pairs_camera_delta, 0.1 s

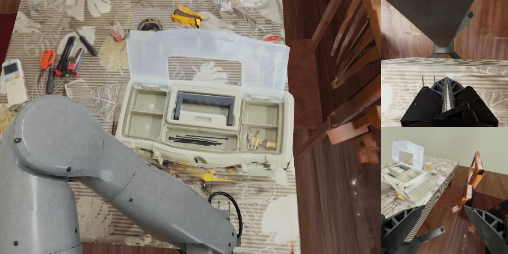R 445 105 562, -26 -54 80, 93 -38 4, 78. L 44 272 795, 6 32 94, -100 0 7, 2. Camera 859, -6 -33 -94

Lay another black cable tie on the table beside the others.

L: position x=-1 y=+3 z=+2 rotation rx=+0.0 ry=+0.0 rz=+0.2 grip=-2
